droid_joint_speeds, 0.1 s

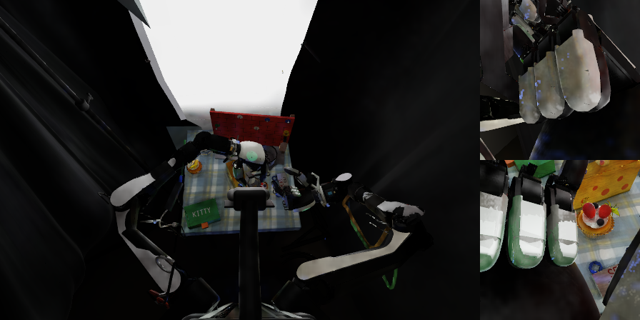R joints -51 -42 64 -82 72 -155, 355 -129 218, 77 63 -5, 58 -66 48, 50, tips 48 116 70, 59 47 83, 27 85 -5, 45 78 -12, 57 81 -32. L joints -4 -76 72 -62 52 108, 335 -28 226, -81 -22 -55, 25 -97 2, 47, tips 36 -109 74, 40 -39 82, 18 -76 6, 34 -76 -8, 48 -75 -21. Camera -30 3 1076, 47 2 -88, 1 -100 -1

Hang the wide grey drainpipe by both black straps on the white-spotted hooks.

[0.18, -0.19, -0.18, -0.09, -0.16, 0.10, 0.40, -0.001, 0.010, 0.001, 0.000, 0.000, 0.000, 0.000, 0.000, 0.000, 0.000, 0.000, 0.000, 0.000, 0.000, 0.000, 0.12, -0.01, 0.38, -0.59, 0.39, 0.41, 1.00, 0.000, 0.000, 0.000, 0.000, 0.000, 0.000, 0.000, 0.000, 0.000, 0.000, 0.000, 0.000, 0.000, 0.000, 0.000]
